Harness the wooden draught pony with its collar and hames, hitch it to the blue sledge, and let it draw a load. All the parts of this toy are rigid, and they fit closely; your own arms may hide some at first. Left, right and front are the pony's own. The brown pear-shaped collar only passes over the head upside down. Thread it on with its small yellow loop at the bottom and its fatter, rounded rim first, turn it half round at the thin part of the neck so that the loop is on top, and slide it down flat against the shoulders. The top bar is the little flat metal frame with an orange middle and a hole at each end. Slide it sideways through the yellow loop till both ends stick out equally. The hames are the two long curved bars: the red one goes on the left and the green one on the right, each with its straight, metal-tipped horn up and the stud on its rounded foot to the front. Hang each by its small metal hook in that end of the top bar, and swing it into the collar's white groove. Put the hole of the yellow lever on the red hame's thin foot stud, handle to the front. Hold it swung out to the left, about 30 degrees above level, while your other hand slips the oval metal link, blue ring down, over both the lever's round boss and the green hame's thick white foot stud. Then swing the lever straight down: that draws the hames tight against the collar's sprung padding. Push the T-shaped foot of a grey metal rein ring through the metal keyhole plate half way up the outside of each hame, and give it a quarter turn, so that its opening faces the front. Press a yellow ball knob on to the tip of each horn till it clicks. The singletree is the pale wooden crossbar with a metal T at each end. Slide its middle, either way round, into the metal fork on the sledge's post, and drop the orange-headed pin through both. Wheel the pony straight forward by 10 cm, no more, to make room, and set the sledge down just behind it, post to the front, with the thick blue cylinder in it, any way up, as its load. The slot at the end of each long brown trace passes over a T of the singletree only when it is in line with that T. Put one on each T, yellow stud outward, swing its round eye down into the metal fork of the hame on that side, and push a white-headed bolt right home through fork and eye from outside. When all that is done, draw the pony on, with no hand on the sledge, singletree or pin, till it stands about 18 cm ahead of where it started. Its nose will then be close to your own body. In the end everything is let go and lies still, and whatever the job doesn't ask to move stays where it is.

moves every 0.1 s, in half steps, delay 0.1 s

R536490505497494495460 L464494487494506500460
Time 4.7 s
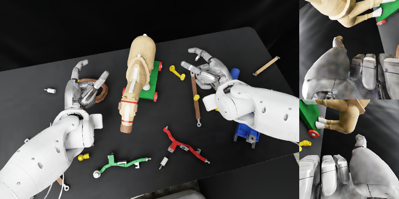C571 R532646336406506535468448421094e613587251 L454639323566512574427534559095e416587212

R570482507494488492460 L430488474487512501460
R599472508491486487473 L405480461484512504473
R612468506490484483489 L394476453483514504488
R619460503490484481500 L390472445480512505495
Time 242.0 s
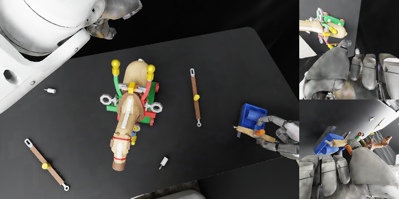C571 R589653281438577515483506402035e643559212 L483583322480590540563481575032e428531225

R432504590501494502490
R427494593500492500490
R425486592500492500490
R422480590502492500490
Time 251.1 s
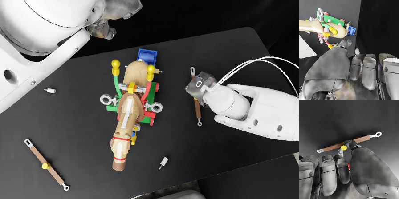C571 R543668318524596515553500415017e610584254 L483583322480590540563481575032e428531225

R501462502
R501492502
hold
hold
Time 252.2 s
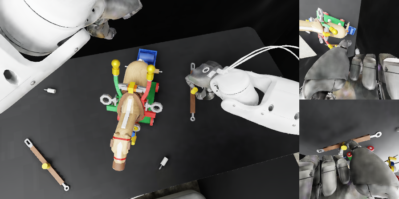C571 R538657320500600499537500407017e614583253 L483583322480590540563481575032e428531225

R473474510480530540490
R473474510480530540490
R475474510480530540490
R475474510480530540490
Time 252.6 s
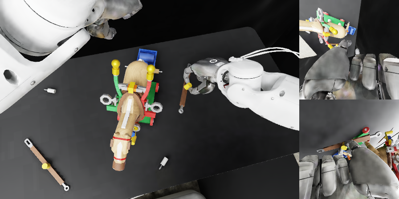C571 R534653322467594487516492402017e615585251 L483583322480590540563481575032e428531225

R475474510480530540490
R477474511478528540490
R477474511478528540490
R474474512477528542490
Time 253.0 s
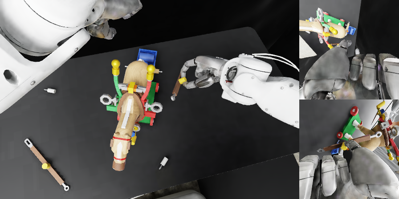C571 R529648324437576484498478403017e615589249 L483583322480590540563481575032e428531225

R477476511477528542490
R477476511476528539490e497510495
R477478511476526539490e495510497
R477476511476526539490
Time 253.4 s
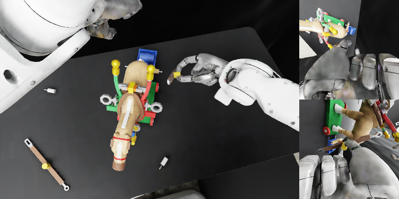C571 R524644325414549488488458410016e615593247 L483583322480590540563481575032e428531225

R477482509474526537490
R482488508480520530490
R484492504483516525490
R493496502491508512490
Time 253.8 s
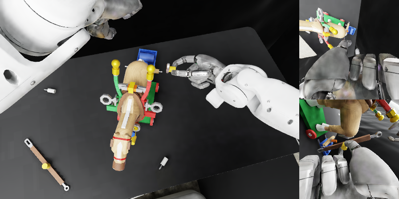C571 R520642326403524498486440421016e613597245 L483583322480590540563481575032e428531225

hold
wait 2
R496500501
R494500500
R494500500
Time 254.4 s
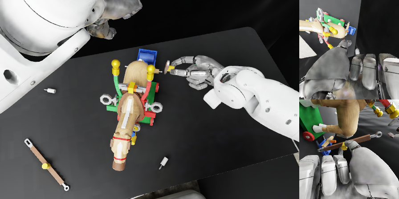C571 R519642326402521500487438423016e612598245 L483583322480590540563481575032e428531225

R496500501500502498490
R496502501
R494502500
R492502500
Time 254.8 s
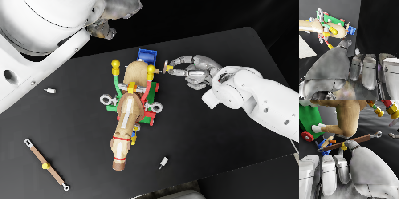C571 R518642326402522500486438423016e612598245 L483583322480590540563481575032e428531225

R496502501
hold
hold
hold
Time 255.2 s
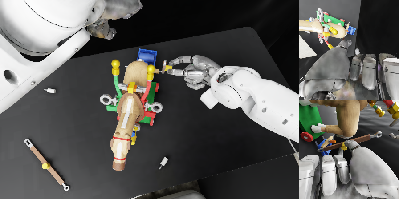C571 R517642326402522500486438423016e611598246 L483583322480590540563481575032e428531225

hold
R499500498499502498490
R499502498
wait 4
R498500500
R494500500
R492500500
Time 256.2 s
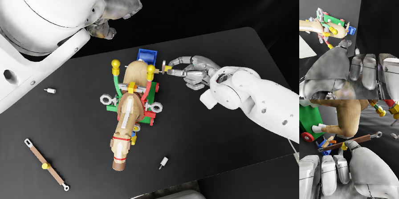C571 R517642326403523501485438423016e611598246 L483583322480590540563481575032e428531225

R496500501
R496500501
R494500500
R493500502
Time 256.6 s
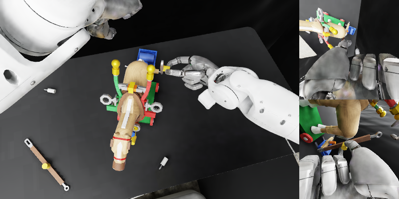C571 R515642326403523501485438423016e610599246 L483583322480590540563481575032e428531225

R496500501
R496500501
R493500502
R491500502
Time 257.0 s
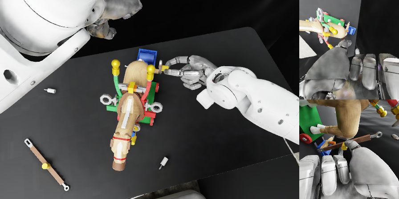C571 R514642327403523501485438423016e609599247 L483583322480590540563481575032e428531225

R496500501
hold
Re503492505
Re503492505
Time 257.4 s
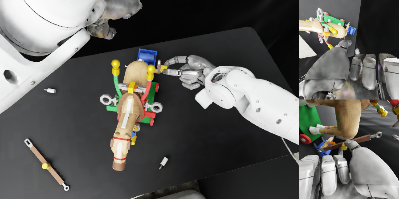C571 R513642327403523501485438423016e609599247 L483583322480590540563481575032e428531225

hold
hold
hold
hold
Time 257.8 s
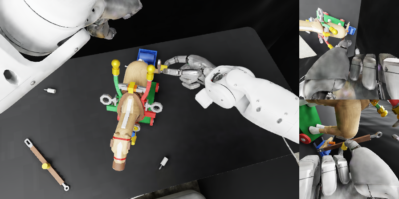C571 R513642327403523501484438423016e609598248 L483583322480590540563481575032e428531225

hold
hold
R501506490513500499490
R499512479523500498490
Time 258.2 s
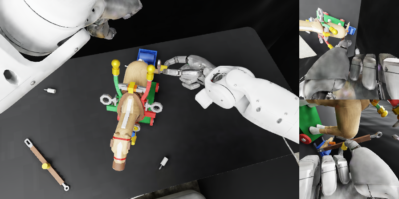C571 R513642326403523502484439422016e609598247 L483583322480590540563481575032e428531225

R501514482515500498490
R500510484515500500490
R499512481521500497490
R498514483517500496490
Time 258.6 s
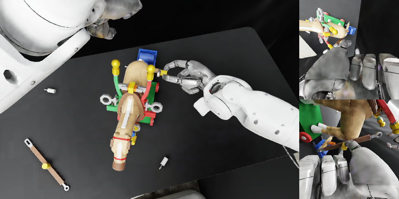C571 R513644323403524505484452414016e611600245 L483583322480590540563481575032e428531225

R497510487515500498490
R498512485515500498490
R500512485515500498490
R499510489513498499490
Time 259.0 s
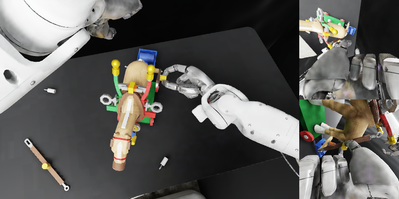C571 R513646321404525509482463409016e611601243 L483583322480590540563481575032e428531225

R498510491511498499490
R498510491511500499490
R498508491509500498490
R498508491509500498490
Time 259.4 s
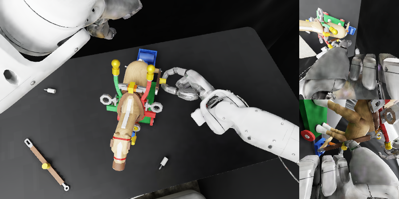C571 R513647319404525510483471406016e611603242 L483583322480590540563481575032e428531225

R498506493508500500490
R498506493506500500490
R500506494
R500506494504500499490
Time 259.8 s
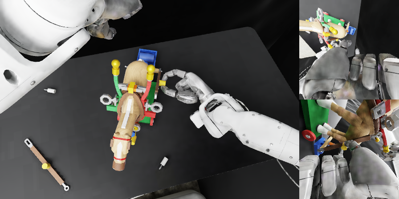C571 R513648318404525512482477404016e611604242 L483583322480590540563481575032e428531225

R499506496507500498490
R497506495507500498490
R498506493506500500490
R500506494506500500490
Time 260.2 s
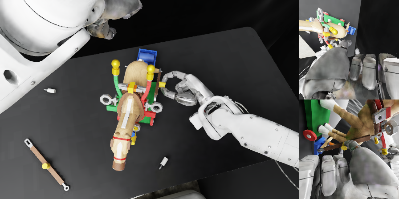C571 R513649317404526513482482403016e610604241 L483583322480590540563481575032e428531225

R499506496506500500490
R497506495506500500490
R498508493506500500490
R500506494506500500490
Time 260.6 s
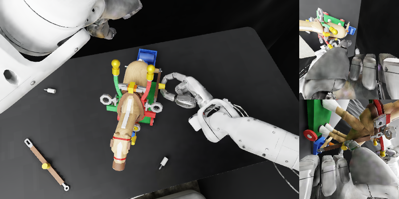C571 R512650316404525515482486403016e610605241 L483583322480590540563481575032e428531225

R499504496
hold
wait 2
R499502498502500499490
R499504498507500498490
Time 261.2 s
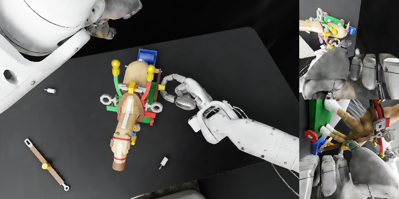C571 R512651316404525515481489402016e609606240 L483583322480590540563481575032e428531225

R499506496506500500490
R499504496
R499504498504500499490
R499506498507500498490
